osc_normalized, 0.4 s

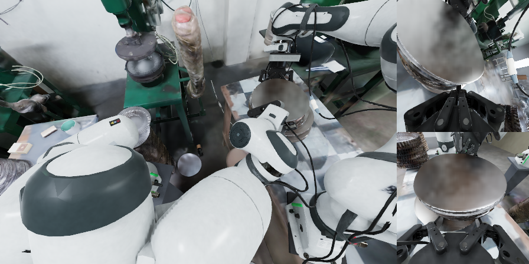R 516 -193 83, -69 -4 -73, -7 100 1, 90. L 287 -228 115, 53 -55 -64, 1 -75 66, 1. Camera -99 -9 708, 46 19 -87, 21 -97 -10

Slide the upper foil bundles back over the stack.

[0.016, 0.000, 0.000, 0.000, 0.000, 0.000, -1.00, -0.014, -0.002, 0.002, 0.001, 0.005, 0.000, 0.09]
